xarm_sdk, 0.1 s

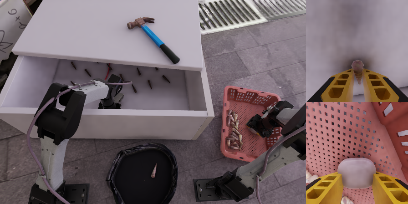R 269 -576 49, 11 -11 -99, -71 -70 0, 41. L 354 145 59, -8 -1 -100, -34 -94 4, 12. Camera 13 12 926, 43 -8 -90, -4 -100 7
right.set_servo_cartesian([269.1, -576.0, 49.5, 180.0, -9.2, -45.4])
right.set_gripper_position(373)
left.set_servo_cartesian([353.6, 145.2, 58.6, 177.7, 3.9, -20.3])
left.set_gripper_position(112)

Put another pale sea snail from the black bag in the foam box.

right.set_gripper_position(687)
left.set_servo_cartesian([353.6, 145.0, 58.7, 177.7, 3.9, -20.3])
left.set_gripper_position(309)
